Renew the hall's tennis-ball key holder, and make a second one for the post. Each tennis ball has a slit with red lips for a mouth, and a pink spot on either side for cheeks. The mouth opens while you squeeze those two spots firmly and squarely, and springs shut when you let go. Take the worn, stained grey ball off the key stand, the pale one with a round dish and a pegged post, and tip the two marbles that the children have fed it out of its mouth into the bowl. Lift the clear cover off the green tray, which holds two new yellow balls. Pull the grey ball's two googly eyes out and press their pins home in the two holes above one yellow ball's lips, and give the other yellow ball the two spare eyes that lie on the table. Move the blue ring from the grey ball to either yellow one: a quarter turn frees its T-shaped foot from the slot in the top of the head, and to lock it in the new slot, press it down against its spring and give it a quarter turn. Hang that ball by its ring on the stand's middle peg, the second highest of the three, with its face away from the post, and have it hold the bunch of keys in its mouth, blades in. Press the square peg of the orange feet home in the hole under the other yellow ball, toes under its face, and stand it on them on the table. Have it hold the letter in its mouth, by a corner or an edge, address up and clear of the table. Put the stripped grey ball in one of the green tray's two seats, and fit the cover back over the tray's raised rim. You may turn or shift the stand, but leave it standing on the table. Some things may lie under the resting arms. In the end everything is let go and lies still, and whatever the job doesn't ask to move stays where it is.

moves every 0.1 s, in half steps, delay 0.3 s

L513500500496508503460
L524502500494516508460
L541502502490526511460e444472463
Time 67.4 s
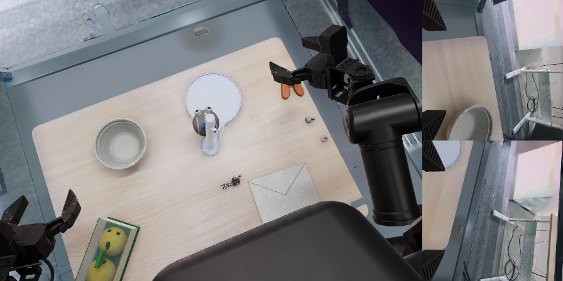C576 R543695357448558563578500563108e588654230 L398702266490560579599499513108e458650151

L552502502490532513462e431466459
L555504499486536516478
L560506499486534516488
L557502500487534514495
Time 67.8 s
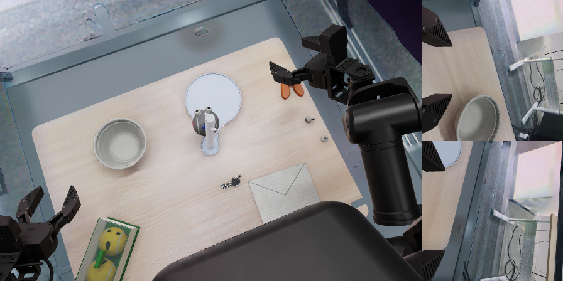C576 R543695357448558563578500563108e588654230 L403702266496563577600505500067e452647147

L559504501487536514500
L555502501486534516500
L557502500487534514500
L559500501489536515500
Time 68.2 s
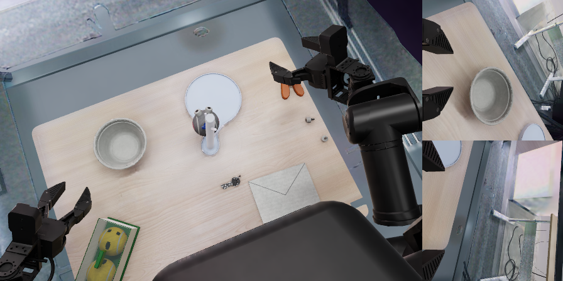C576 R543695357448558563578500563108e588654230 L414702266507571570596515475051e441642143

L556502502489536515500
L556502502487534514500
L555502501489534515500
L557500505491534515500
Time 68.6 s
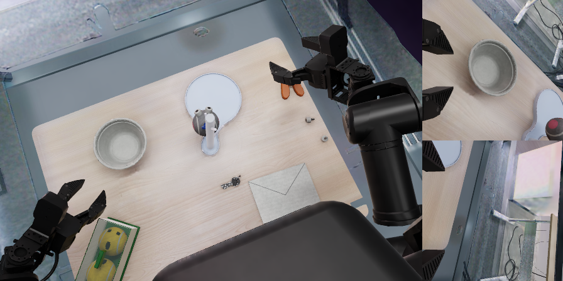C576 R543695357448558563578500563108e588654230 L424703265515578561584522451050e429638145

L556502504488534516500
L555500506490536517500
L554498507492536516500
L555500506492534516500
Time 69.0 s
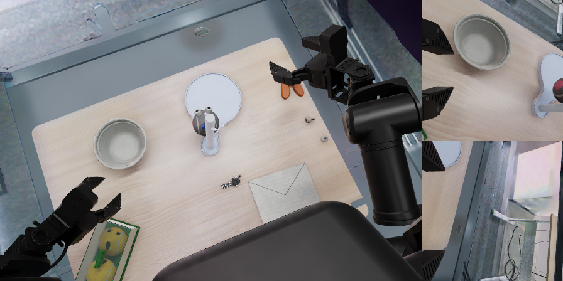C576 R543695357448558563578500563108e588654230 L435704265518585549567526431050e418635151

L552500507492534518500
L552500507493534519500
L550500510496534518500
L550502510496534518500
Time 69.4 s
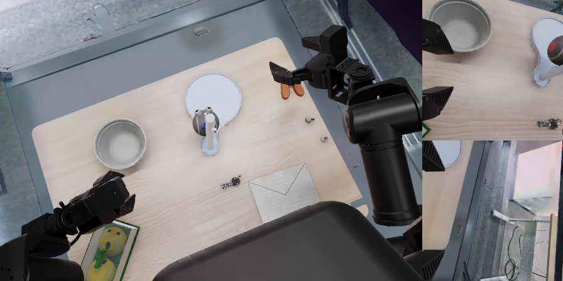C576 R543695357448558563578500563108e588654230 L444704266518590539545528415050e409635163

L550502512498534519500
L550502512498534519500
L548504511498534519500
L546504515500534520500
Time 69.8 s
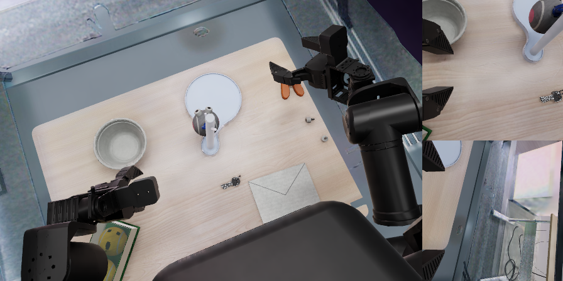C576 R543695357448558563578500563108e588654230 L453704268513594532519529406050e407638175

L544504514501534521500
L542502515501534521500
L542502515503534521500
L538502518506532520500
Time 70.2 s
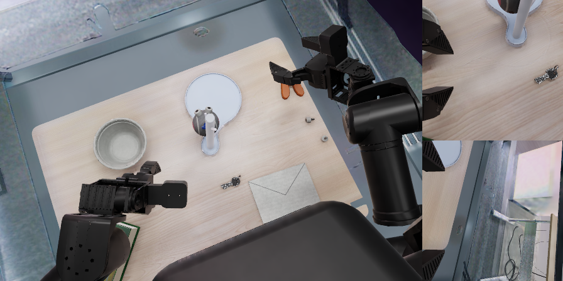C576 R543695357448558563578500563108e588654230 L462704271506595529491530405050e410642185

L539504516504532520500
L536502517506534520500
L535502519508534521500
L534504518508532521500
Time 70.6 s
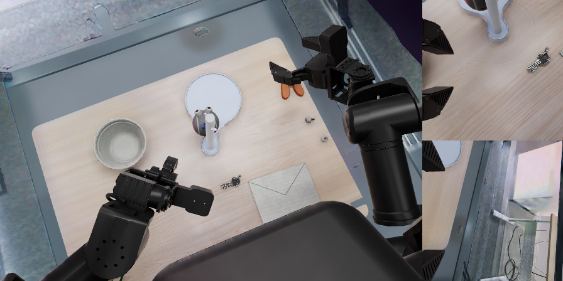C576 R543695357448558563578500563108e588654230 L470705274499595531465529411050e413645194

L535502520509532519500
L533502520509532519500
L533502520509532519500
L533502520509532519500
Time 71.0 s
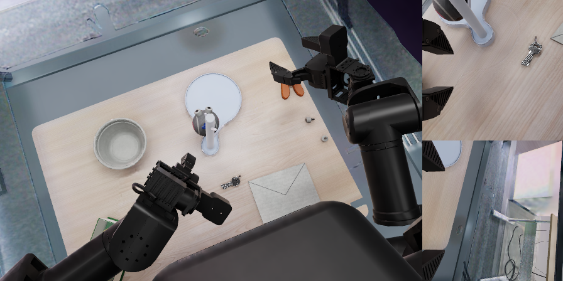C576 R543695357448558563578500563108e588654230 L477705278493592538441527424050e417647202

L532502521508532521500e512494545
L532502521510532522500e512492545
L532502521510532520500
L533504520509532519500
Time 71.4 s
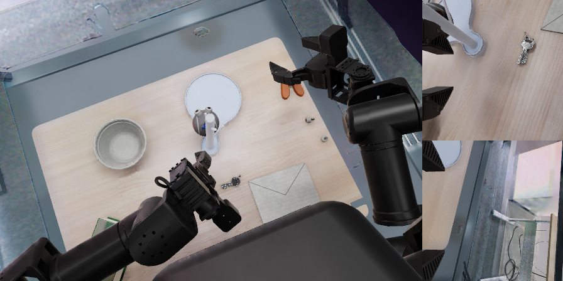C576 R543695357448558563578500563108e588654230 L484705282490588546422521441050e420647209

L530502521509530519500
L520500514506520511500
L515500509505516509500
L515500509504516511500
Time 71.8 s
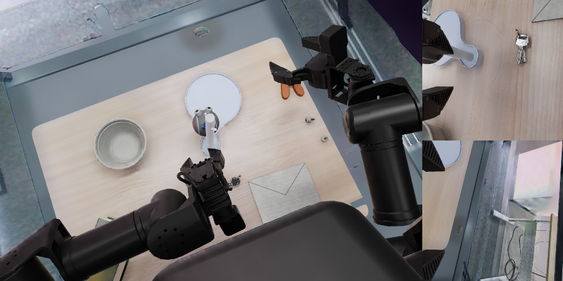C576 R543695357448558563578500563108e588654230 L490705287488583554408512462050e422646217

L515502509505516509500
L513500510505514509500
L512502508505512509500
L514500509505512509500
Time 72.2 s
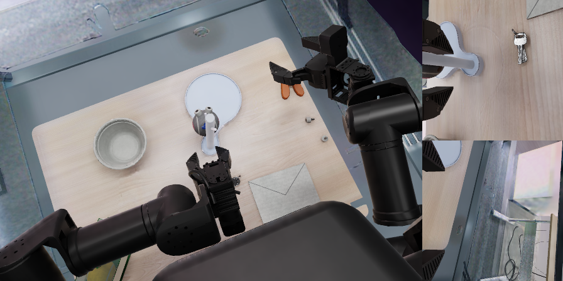C576 R543695357448558563578500563108e588654230 L494705289489581558404506474050e424645221

L513502506503512508500
L509500504502508505500
hold
hold
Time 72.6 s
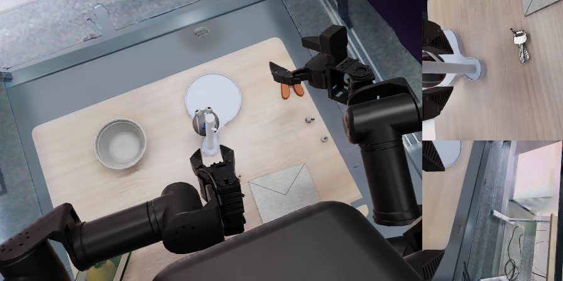C576 R543695357448558563578500563108e588654230 L496705291490578562402501482050e426644224

hold
L498520510500502500500
L497538521500504500500
L493530515
L496522514
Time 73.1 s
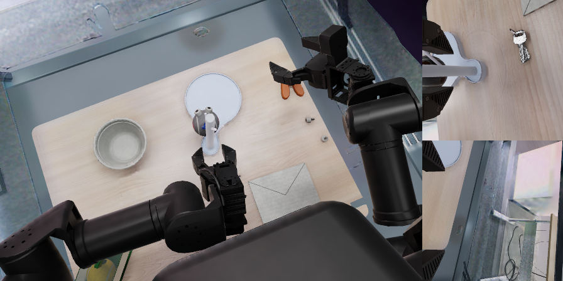C576 R543695357448558563578500563108e588654230 L497706291491578562401500485050e426644225

L500524515
L495524515500502500500
L497520512
L497514507
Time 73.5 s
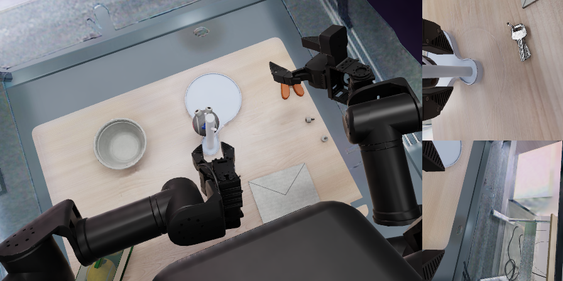C576 R543695357448558563578500563108e588654230 L496712295491578563401500486050e427644225

L498510508
L500510509
L500512509
L498512510
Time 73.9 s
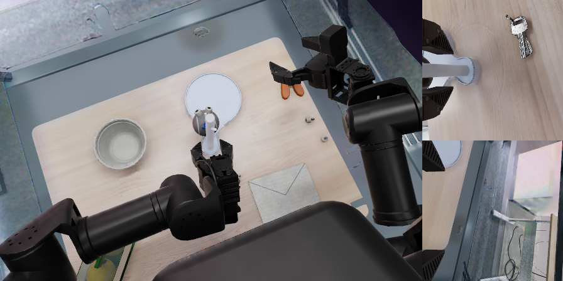C576 R543695357448558563578500563108e588654230 L496715297492578563401500487050e428644226

L498512508
L500506504500500500460
L501502503500500500460
L502500501500500500460
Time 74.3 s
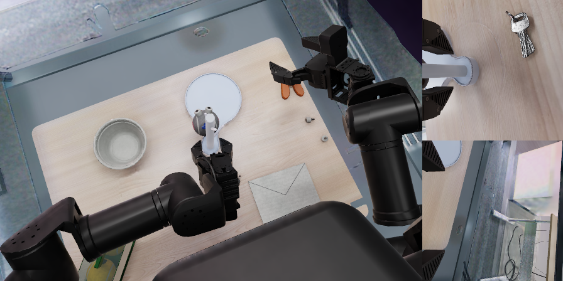C576 R543695357448558563578500563108e588654230 L496718299492578563401500487050e429644226

L500500500500500500477
L500500500500500500480
L500500500500500500480
L500500500500500500480
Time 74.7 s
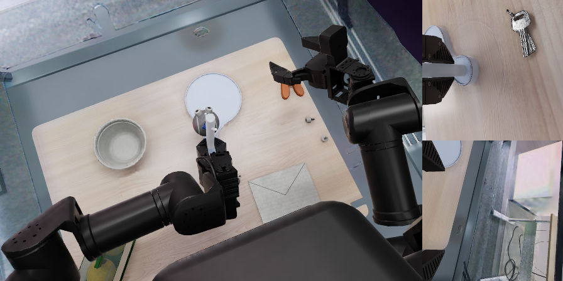C576 R543695357448558563578500563108e588654230 L496718299492578563401500487021e429644226

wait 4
L490500502500510500490
L479498503500518500490
L461498508500528500490
L453498511500536500490
L447498515501538503490
L448498518501536503490
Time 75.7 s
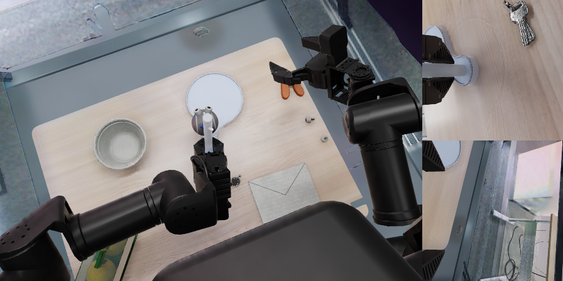C576 R543695357448558563578500563108e588654230 L494718300499578563400501497021e424641226

L448498522501536503490
L449498525501538503490
L451498530501538503490
L452498533501536503490
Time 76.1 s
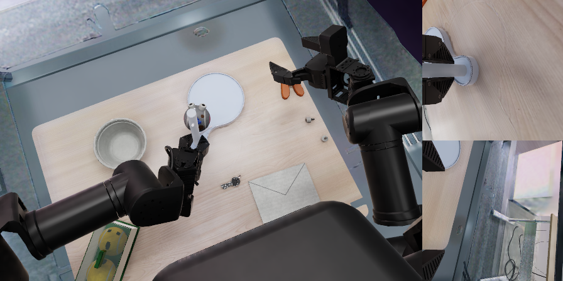C576 R543695357448558563578500563108e588654230 L485718302517578561403501525021e412632226

L454498536501536503490
L456498537501536503490
L457500540501536503490
L461500541500536500490
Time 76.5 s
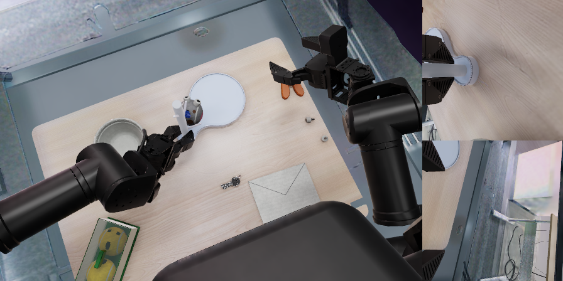C576 R543695357448558563578500563108e588654230 L478718307533577554415501552021e405622228

L466500544500536500490
L470500546501536503490
L474500547501536503490
L477500544502532501490e529502529
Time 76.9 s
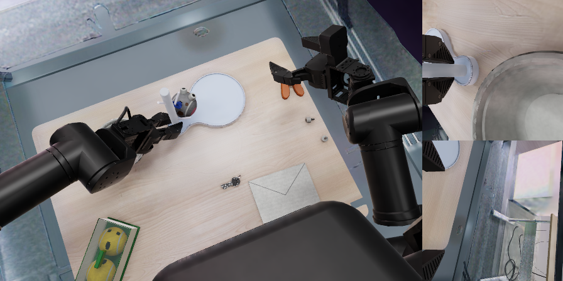C576 R543695357448558563578500563108e588654230 L471718315547577542433501574021e405616232

L483500532502520501490e520506518
L490500526500514500490
L495500524500516500490
L495500524500516500490
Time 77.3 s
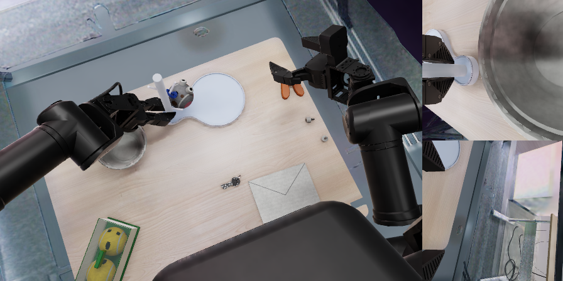C576 R543695357448558563578500563108e588654230 L467718322556578529453500588021e409614239

L495500520500514500490
L497500512500508500490
L499500511501508498490
L499500513501510498490
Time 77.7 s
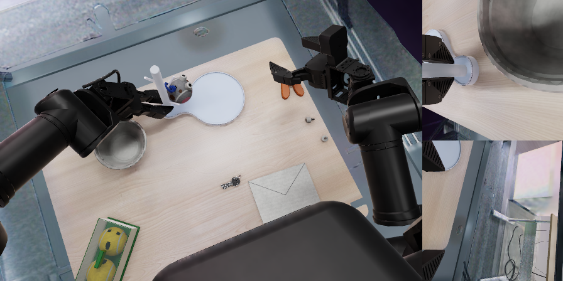C576 R543695357448558563578500563108e588654230 L466718327559578522464500593021e414615243

L500500515500510500490
L498500514500510500490
L500500509
hold
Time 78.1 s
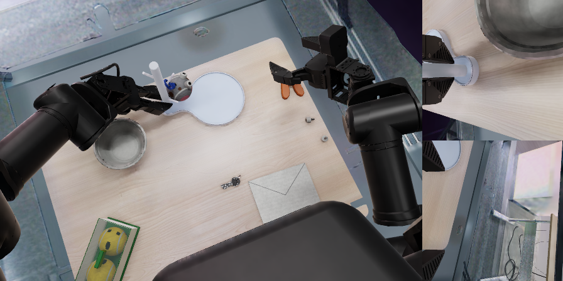C576 R543695357448558563578500563108e588654230 L465718329560578518470501596021e418616245

hold
hold
R504502497498494495460 L502500501500500500530
R504504495494490489460 L500500500500500500530
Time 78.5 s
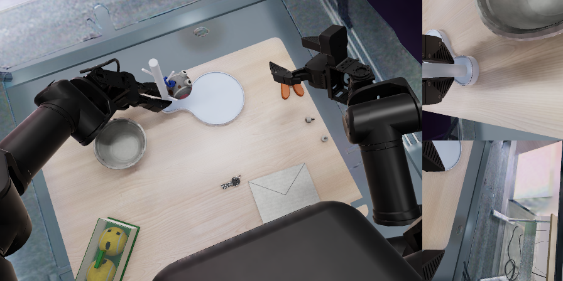C576 R543695357448558563578500563108e588654231 L465718331561578516474500597021e421617247

R509506495491484481460 L501500498500500500526
R505504494491478476460e565474555 L500500500500500500511
R509506495490476473470e569468561
R510508493490474473481
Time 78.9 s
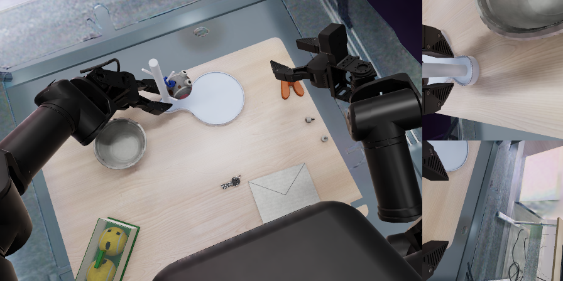C576 R544696356449563558574498567080e592653234 L465718331561578516474500597043e421617247

R510508493490476473491 L485480495
R511508494488476473500 L469460490
R510508493488476474500 L456450482499494502500
R511508496490476473500 L460452468498492504500
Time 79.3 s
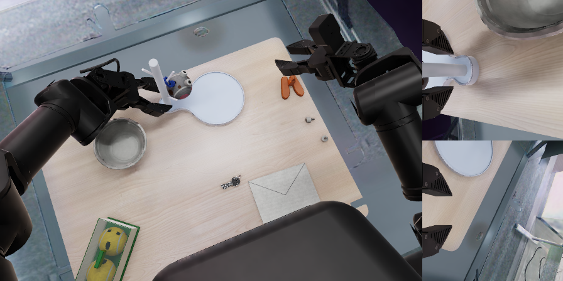C576 R546698354452576545561492579045e603647245 L465717330561578516474501597049e420616246

R511508496491476476500 L472466447495488506495
R511508496493478477500 L479478435492484507495
R510506498494484484500 L492488446493490506500
R506508496495486487500 L490490447493488506500
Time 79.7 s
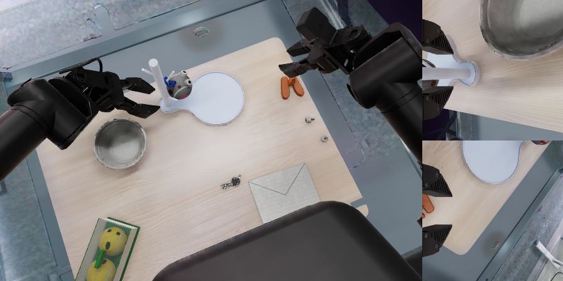C576 R548700352461587530545489589043e609640257 L457709326558579519469501595049e409609241

R508508497496484485500 L485490438492482507500
R506508496494482484500 L482490425491480509500
R504504502496490489500 L493492453493490506500
R504504502498490490500 L492492455493490506500
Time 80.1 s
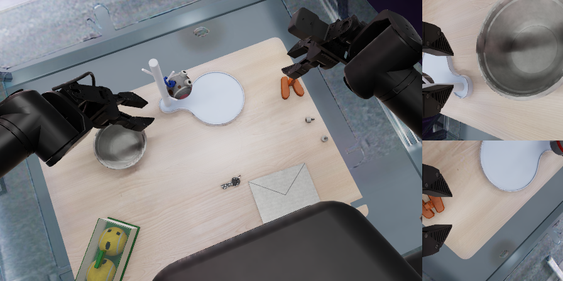C576 R550702351468592522533489594043e612634265 L453706315552583521458504591045e400603234

R506508496495484487500 L483490441492482507500
R510510498494482484500 L483488428491480509500e473494454
R505504503498490490500 L493490459496490505500
R504504500498488490500 L495490458494490504500
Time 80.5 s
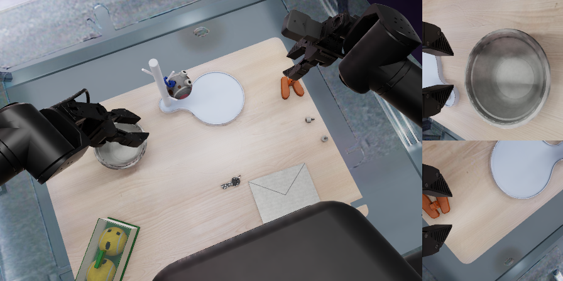C576 R551703350474595516523490597043e612630270 L450705303545587521447506585045e395600227

R508508497497484488500 L486490440492484507500
R509510500496482485500 L482488430491482509500
R504506500498488490500 L491490458495490506500
R504506500497488492500 L491490458495490506500
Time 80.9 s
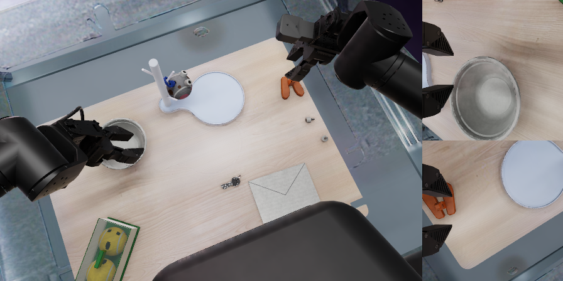C576 R552705349481598511512491599043e612627274 L447704292538590521438508578045e391599221

R508510497495484487500 L485488442491484509500
R509510500496482485500 L482488430489482510500
R504506502497490492500 L490490460496490505500
R506506501497490492500 L491492458495490506500
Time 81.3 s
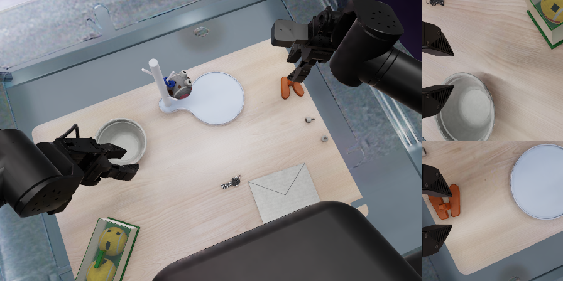C576 R553707349488599507501493600043e611625278 L444702281531593520430508571045e389598216

R507508499496486489500 L486492440491486509500
R505510498497484488500 L485490429487486509500
R504506500499490493500 L487492457493490506500
R501504498498492495500 L488492459495490506500e496506476
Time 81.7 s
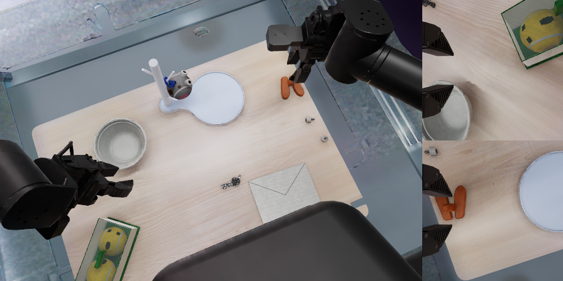C576 R554709348495600503491496600043e609624281 L441700270523596517422508562045e387597211

R503504499497490492500 L486490440491486509500
R503506499497490492500 L485490427487486509500
R500504500498494495500 L490494456493492506500
L488496455493490506500
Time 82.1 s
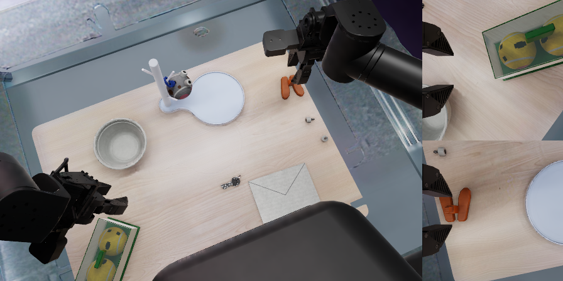C576 R556710348501600501483499599043e608623282 L439699259516598513416507554045e386597206

L485492438489486508500
L484492426487484509500
L491494454493490506500
L492496456493492506500
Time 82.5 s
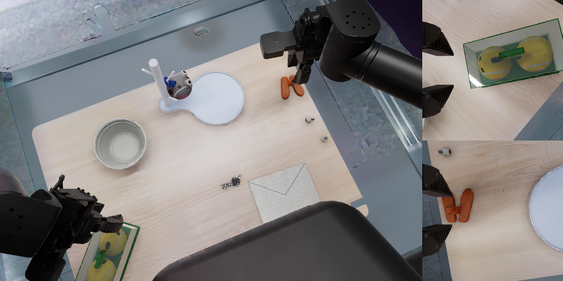C576 R556710348504600501480500598043e607623283 L436697247510599507412506546045e385597202

L488494450492490507500
L489494448490490507500
L493494459493490506500
L495496473496494503500
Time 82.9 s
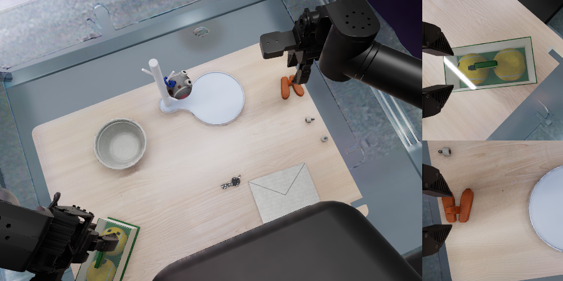C576 R556711348504600500480500598043e607623283 L433696237504600502408503539045e384597196

L496498476496496503500
L495498478496496503500
L497498479495496502500
L498498481496496503500
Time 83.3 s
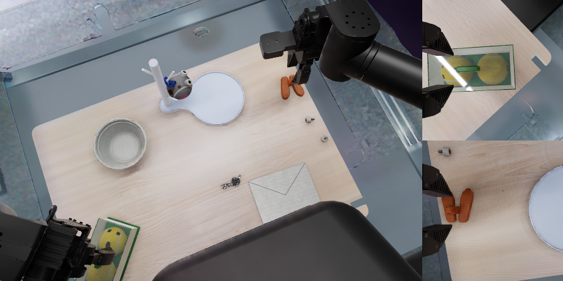C576 R556711348504600500480500598043e607623283 L432695230501600498406502533045e384596192

L497498483496496503500e500506485
L499498479
L497498483497496501500
L497498488
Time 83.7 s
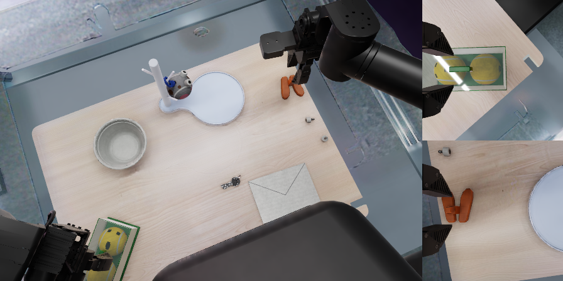C576 R556711348504600500480500598043e607623283 L431694226499600495405500531045e384596191

L498500495
hold
hold
hold
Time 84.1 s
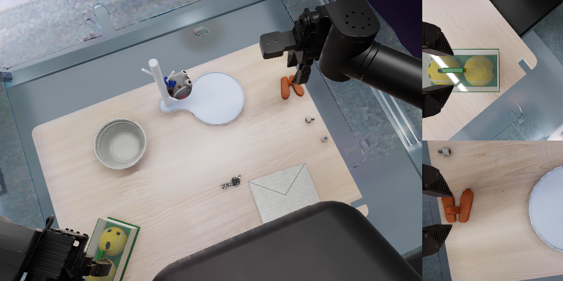C576 R556711348504600500480500598043e606623283 L431694224498600494404500529045e384597188

R501518498 L501518498
R503534499 L503534499
R504528497 L504526497
R504526495 L502522496
R503526499 L500526500
R504526495500498500500 L502526496
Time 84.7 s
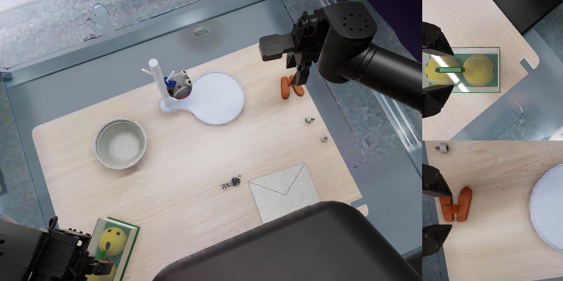C576 R556714348504600501480500598043e606625283 L430698224498600494404500529045e384598189

R504520497 L502520496
R504516497 L503514499
R502516496 L503512499
R502516496 L501514498
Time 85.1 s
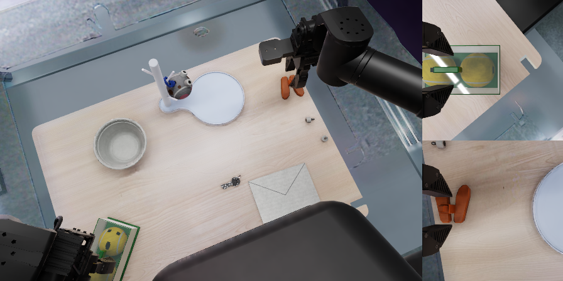C576 R556718348504600501479500598043e605626283 L430702224498600494404500529045e385600190

R502518496 L502516496
R501516498 L502514496
R500510496499500502460 L501508498500500500460
R500504496499500502460 L501504498500500500460
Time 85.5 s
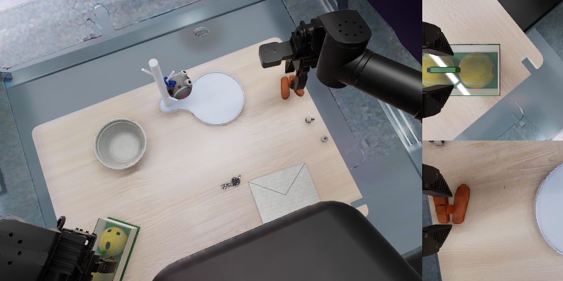C576 R557721348504600501479500598043e604627282 L430705224498600494404500529045e385601191

R503502499500502500467 L503502499500500500465
R504500502500502500486 L503500499500500500484
R502500501500500500486 L503500499500500500491
R502500501500500500486 L500500500500500500490
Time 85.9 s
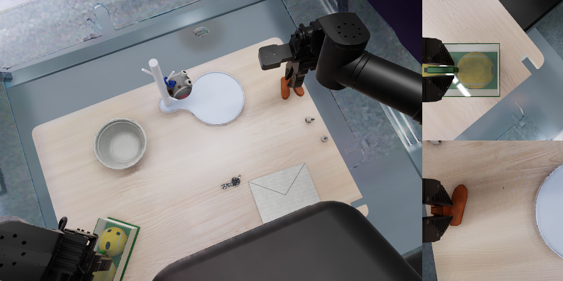C576 R556723348503600501478500598016e604627282 L430706223498600494404500529013e385601191

L500500500500500500490
hold
hold
hold
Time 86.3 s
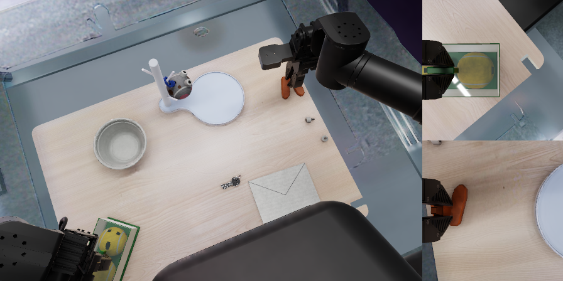C576 R557723348503600501479500598016e604627282 L430706223498600494404500529010e385601191

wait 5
R500476500 L500476500
R500454500 L500452500
R489452495502494501490 L500434504
R479462488502488501490 L498428508
R464480468502478501490 L498432510
R453494454503472499490 L496438509
R467504462500480500490 L497462507
